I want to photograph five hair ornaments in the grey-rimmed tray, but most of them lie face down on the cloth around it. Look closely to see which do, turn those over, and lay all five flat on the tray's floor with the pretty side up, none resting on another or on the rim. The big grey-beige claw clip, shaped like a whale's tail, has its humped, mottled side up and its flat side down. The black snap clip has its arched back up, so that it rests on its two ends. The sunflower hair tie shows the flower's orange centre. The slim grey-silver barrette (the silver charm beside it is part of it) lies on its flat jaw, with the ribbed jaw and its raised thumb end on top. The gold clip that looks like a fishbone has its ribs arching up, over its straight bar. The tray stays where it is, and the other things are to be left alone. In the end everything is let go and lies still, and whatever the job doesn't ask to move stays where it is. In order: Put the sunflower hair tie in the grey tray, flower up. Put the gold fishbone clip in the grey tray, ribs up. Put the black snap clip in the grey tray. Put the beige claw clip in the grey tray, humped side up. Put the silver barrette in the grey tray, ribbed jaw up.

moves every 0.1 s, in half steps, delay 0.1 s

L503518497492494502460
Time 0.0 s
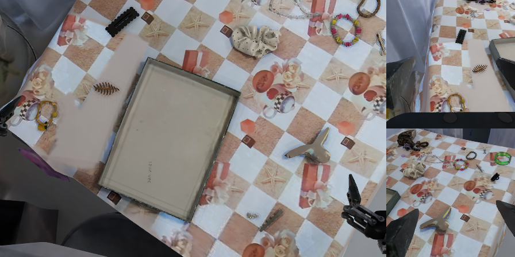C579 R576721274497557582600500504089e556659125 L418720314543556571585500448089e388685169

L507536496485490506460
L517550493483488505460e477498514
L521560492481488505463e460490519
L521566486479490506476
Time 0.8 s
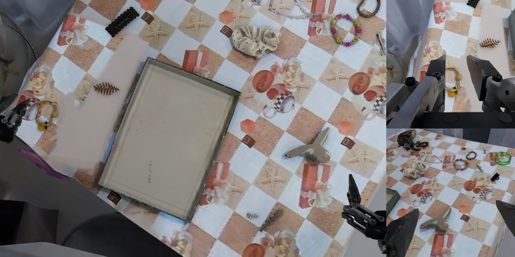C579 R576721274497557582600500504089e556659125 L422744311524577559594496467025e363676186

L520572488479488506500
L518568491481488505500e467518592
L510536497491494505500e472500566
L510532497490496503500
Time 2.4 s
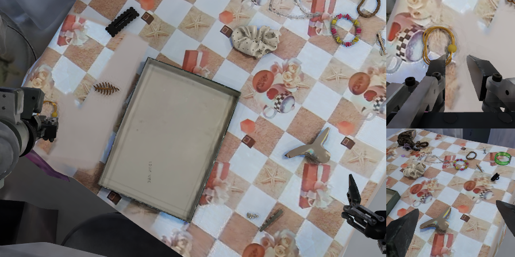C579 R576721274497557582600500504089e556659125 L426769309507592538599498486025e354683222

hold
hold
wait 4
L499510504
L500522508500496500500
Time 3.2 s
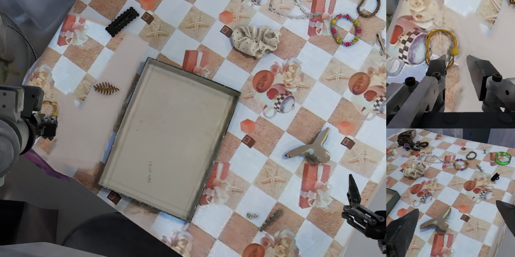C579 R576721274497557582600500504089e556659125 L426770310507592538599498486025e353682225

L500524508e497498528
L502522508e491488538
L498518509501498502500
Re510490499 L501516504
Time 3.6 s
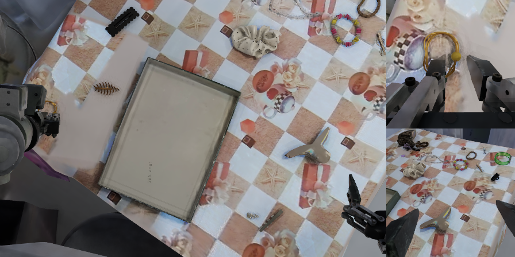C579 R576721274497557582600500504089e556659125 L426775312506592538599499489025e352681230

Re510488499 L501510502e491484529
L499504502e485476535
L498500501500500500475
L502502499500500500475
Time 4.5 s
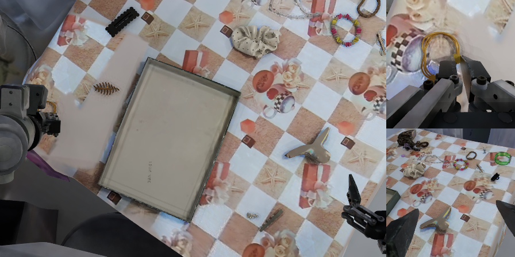C579 R576722274497557582600500504089e558658125 L426776312505592538599499489009e351679233

R482506509497496513460 L502474499499500498491
R467510517497494519460 L517462502500500484491e473450516
R452516523495494526460 L531458500501500473491e467432515
R445516527495492528472e560508529 L542462501504500470491
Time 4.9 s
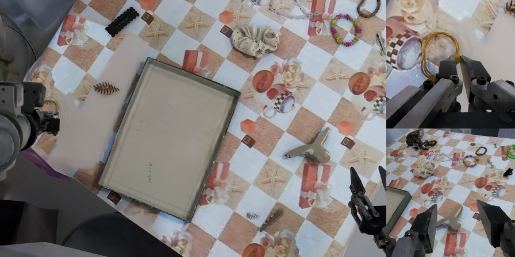C579 R571723276488558581599512506042e562660128 L429771312513592538599490490009e349674235

R445516527495492528484e567500534 L555468496501500467491
R446522523493492527500 L555472496501500465491
R445520525493492527500 L552470501501500465491
R445518527495492526500e563504543 L551474497501500465491
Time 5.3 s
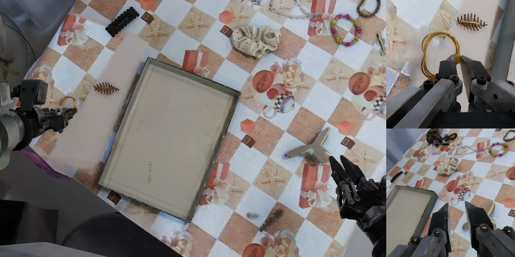C579 R558726282470557577593535510020e575662135 L443763311540583539592461489009e345665234

R447516527495492526500e571494549 L550472501501498467491
R446522521493490527500 L551476497499498467491
R447522525495492526500 L553474498501498465491
R445520525495492528500e555510558 L551476497501498465491
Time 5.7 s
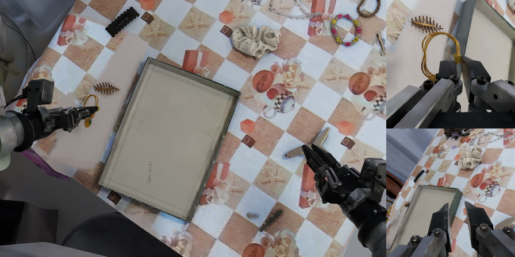C579 R548729286457552574585551513020e585664144 L453757311558571540580441489009e344664232

R443518526493492529500e558502563 L549476499501498465491e513532470
R446522523492490525500 L552474501501498465491e518542466
R445520525495490526500 L552476501501498467491
R445518527495492528500 L552476501501498467491
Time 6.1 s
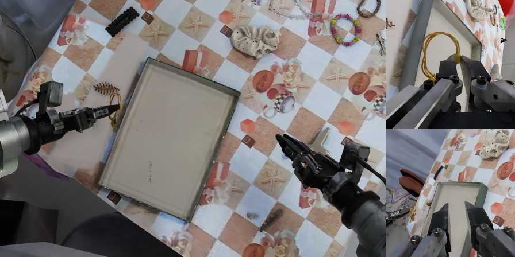C579 R535732292441544568570570515020e594668156 L467749311576550541559420489009e347672227

R445518527493492529500e524532560 L553476498499498465491
R445518527495492528500e521534561 L554476500499500465491
R447520525495492526500 L554476500501500465491
R445518527493494527500 L554476500501498465491
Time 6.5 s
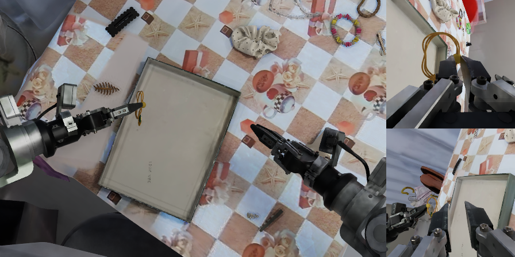C579 R524736297430533563553583515020e596677167 L479743310587527541535407489009e354682223

R444516530495494528500e491554552 L553478498501498465491
R446514531495494528500e493546560 L554476500501498465491
R451518526494492524500 L550482501500500469491e554558483
R465510518498494517500 L533490499499500482491e538540488
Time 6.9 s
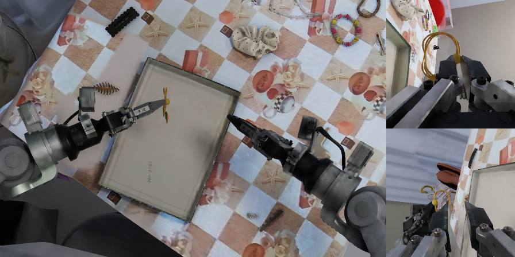C579 R513738302421521558535593513020e594686176 L490737310591504542510401488009e362693220

R473508516498496515500e502516537 L523492502500498484491
R473508514497496513500e508508539 L525486501502500483491
R474510511497496511500 L527494499500500485491
R478506512497498511500 L521494501501500487491
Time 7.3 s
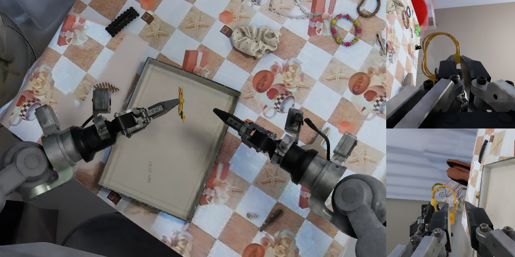C579 R509740305418515556526596513020e593690183 L495734310590493542498401488009e369700219

R482504509498498509500e505504528 L516496498499500490491
R486502508500498506500e514496529 L512496499500500492491
R487504506499496504500 L510496499500500492491
R487502506 L510498499500500492491
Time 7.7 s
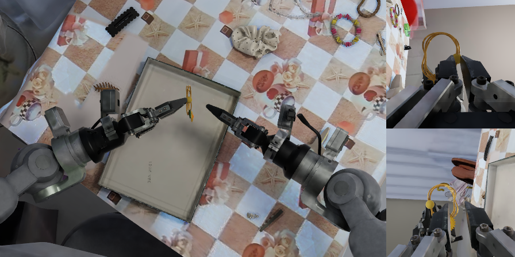C579 R506740306417511555521597512020e593691187 L498733310590487542491401488009e372703219

R488500508499498504500 L510498499500500492491
R487500506500498506500e509496525 L510498499500500492491
R491500505e515490525 L506500500
R496504499
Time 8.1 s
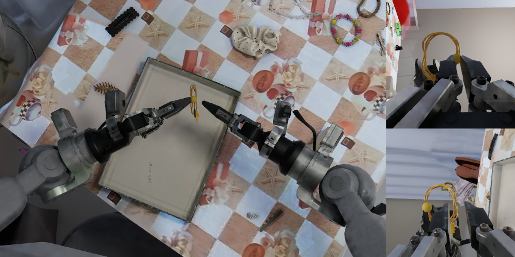C579 R504740308416508554518598512020e594692190 L500732310589482543485402488009e375705219

hold
hold
hold
R489500507
R481498515504500501500
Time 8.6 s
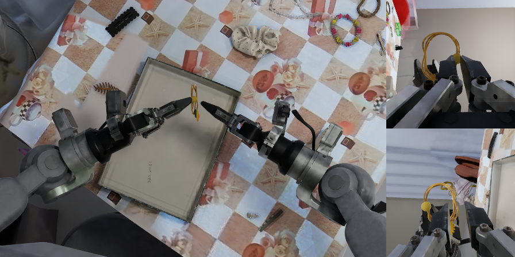C579 R503740308416509554518598512020e594692192 L500732310589482543486402488009e375705219

R477496516
R479498516504500501500e497506521
R483500513e504500522
R486500508
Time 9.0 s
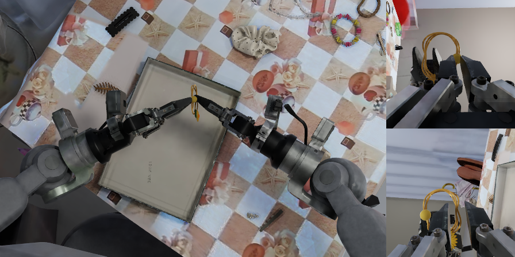C579 R500740311416507555517597515020e593694194 L500732310589482543485402488009e376705219

R491500506502500499500
R495500505
R496500501500500500480
R496500501500500500480
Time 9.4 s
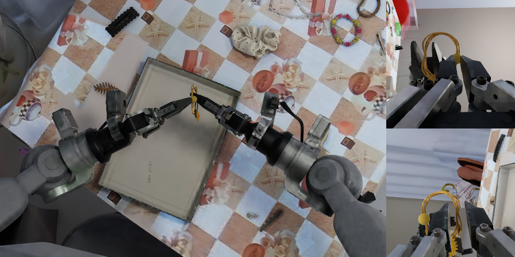C579 R499740312416506555518597515016e593694196 L500732310589482543485402488009e376705219

R496498501500498500488
Re504496507
hold
hold
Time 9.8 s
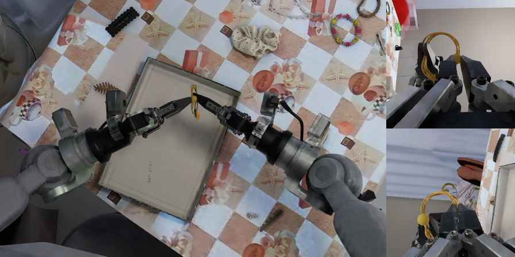C579 R498740312416507554518597515004e593694197 L500732310589482543485402488009e376705219

L499500498500500500514
L499500498500500500511
L500500500500500500509
hold
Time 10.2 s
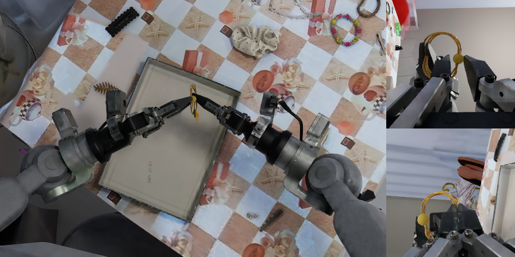C579 R498740312416506554517597516004e594694197 L500732310589482543485402488019e375705219

hold
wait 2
R511500503 L488504493
R521500509501502498496 L474506488
R525508510500504485496 L458516489500500515500
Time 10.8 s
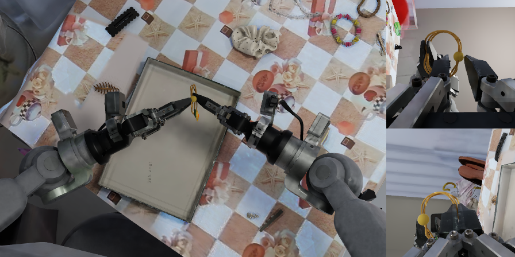C579 R499740312416506554518597516004e595692197 L498733308589481542485402488019e373703218

R523512510498504476496 L448522493501498529500
R514510505499504471496e527468499 L453518502504498532500
R509512502498504469496e525470500 L465518507505498534500
R503516497498502469496 L467520515506498536540
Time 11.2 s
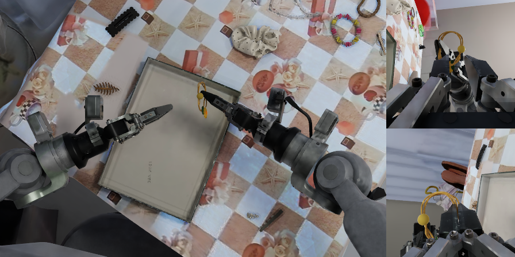C579 R503744314421525556538592512004e598688196 L488739308590502544509401487019e364695217

R501516498499502471496 L466518513504498536540
R501516498499502471496 L466518513504498536538e473468499
R504516499499504471496 L468518511505500534519e479472499
R504516499499504471496 L468518513503498534508
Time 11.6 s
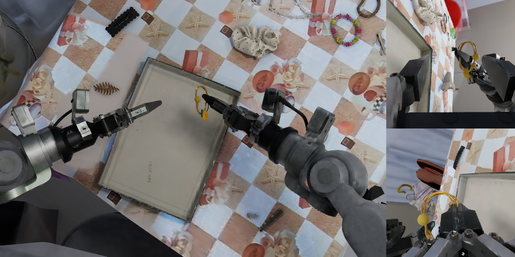C579 R504749314430542558557582509004e600685196 L481745311586526545535408485065e358688218

R501516498497502472496 L467520515504498536500
R502516499499502471496 L471516514505500534500
R502516499498504469496 L469518515505500534500
R498516499497504472496 L469518515504498536500
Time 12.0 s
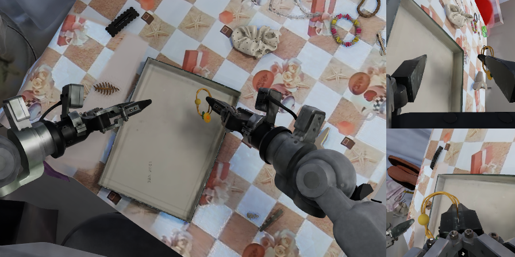C579 R506754313442557558572569506004e600685198 L475750313577545546557419485067e355684220

R496512499499502473496 L469518517504498536500
R500514500499502471496 L473516514505500534500
R498516499497502472496 L471518514505500534500
R496514501499502471496 L473520514503500534500e515524510
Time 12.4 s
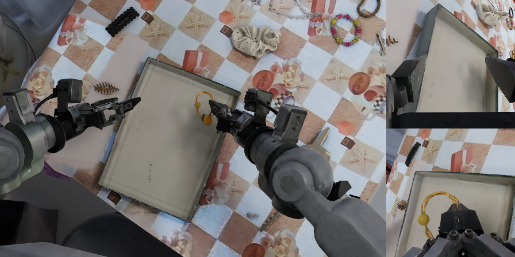C579 R508759313460571558587549501004e597690201 L466756316559565549579441484067e354684224

R496516501499502471496 L473520516503500534500e522532511
R496516499497502474496 L473518516505498534500
R496516501497504474496 L471520516506498536500
R498518501499504471496 L475520513503500534500
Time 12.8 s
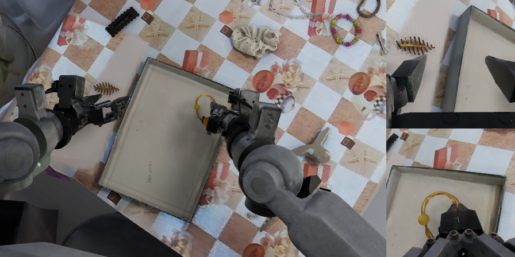C579 R510763313478579557596528498004e592696207 L459762319538577551592465484067e358689227

R494518500497502474496 L477518514503500532500
R494512500498500484496e489508536 L487510512503498520500
R497510503499502488496e493500537 L492514510502498516500e509508535
R507514502500502484496 L487518512501500518500e510506543
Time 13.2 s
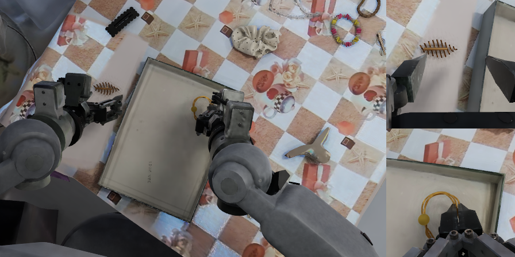C579 R509766313489582556599515496004e587700212 L456765320524582552597481485067e363695230

R500516500498502486496 L489516513501502518500
R498514499499502488496 L490514511502500514500
R499508502500500492496e497498526 L497508505502498508500
R498508501e505492526 L497506505500498506500e498494532
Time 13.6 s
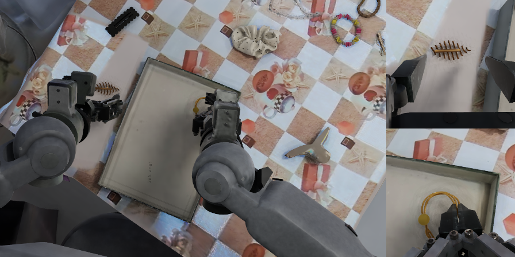C579 R509769312498583555600506495004e584702217 L453768322514584553599493485067e365697236

R505508503500500494496 L500508508500500506500e498492540
R506512500500502492496 L498508515502502508500
R500512500498502494496 L498512509502500506500
R500512500499502496496 L500510508502500506500
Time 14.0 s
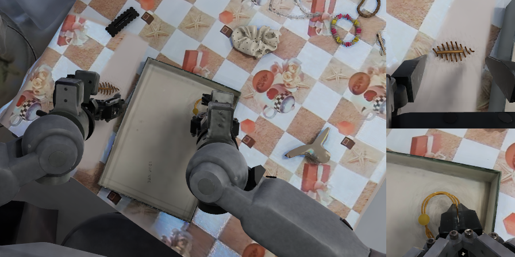C579 R510770313501583555600502495004e584701220 L453769323511584553599497485067e366697241

R501506502e502496514 L500506506e501498520
Re504494514 L499500504e496494518
R503500503 L497498505
R506502500
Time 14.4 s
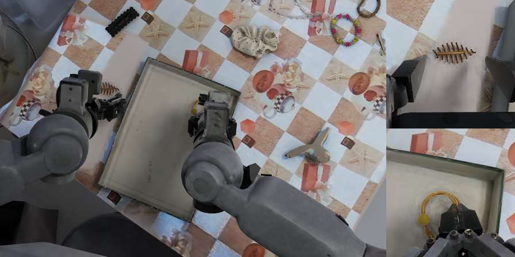C579 R509771313502584555600501495004e583701222 L453770324509584553599499485067e367697243

R504502501
hold
hold
hold
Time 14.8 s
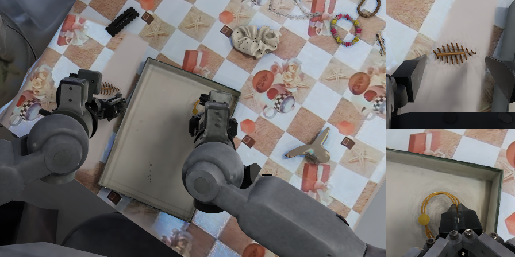C579 R510772313503584555600501494004e584701222 L453770324509584553599499485067e367697243

hold
R500506500 L500510506
R499514498 L501522512
R497516497 L501524512
R497516495 L501522510e501498520
R495512497 L501518510e500494523
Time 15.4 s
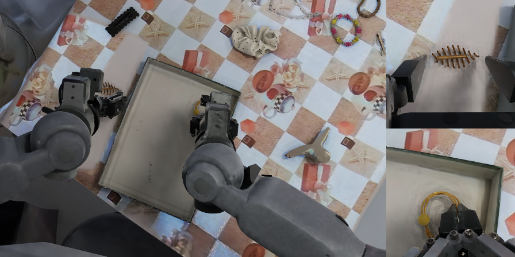C579 R511774313503583555600500494004e583701222 L454774326510584553599498485067e368698244

R495512497 L498514509
R496508499e503496510 L499510504
R496506499e505494511 L501506502
R498500501500498500514 L501502502498500501478
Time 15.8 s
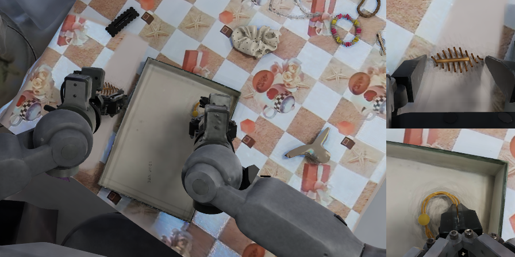C579 R510776313503584555600501494004e583701222 L454777327509584553599499485067e368697246

R499500498500498500512 L501500502498500501478e496494509
R499500498500498500509 L501498502500500500484e496494509
L500500500502500499489
L499500498500500500489
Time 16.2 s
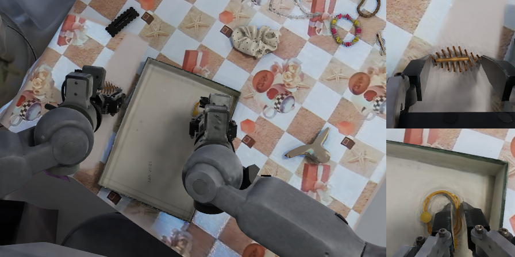C579 R510776313503584555600501495015e584701223 L454776328509584553599499485056e368697248

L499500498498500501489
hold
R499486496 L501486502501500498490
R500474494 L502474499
